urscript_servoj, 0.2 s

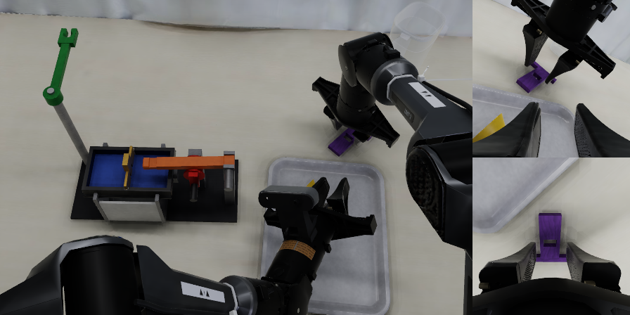R joints 0 134 -101 -10 56 62, 472 -206 28, 13 -11 -99, 65 76 0, 37. L joints -71 138 -79 -62 -55 3, 326 -163 85, 89 -38 -25, -22 -84 49, 26. Camera -15 -45 743, 50 4 -86, 8 -100 0
servoj([-0.0037, 2.3371, -1.7637, -0.1764, 0.9813, 1.0768]) # right
rq_move(160) # right
servoj([-1.2441, 2.4090, -1.3857, -1.0884, -0.9566, 0.0438]) # left
rq_move(188) # left

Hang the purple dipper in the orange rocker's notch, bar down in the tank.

servoj([-0.0087, 2.3500, -1.7376, -0.1804, 0.9349, 1.0831]) # right
rq_move(157) # right
rq_move(190) # left
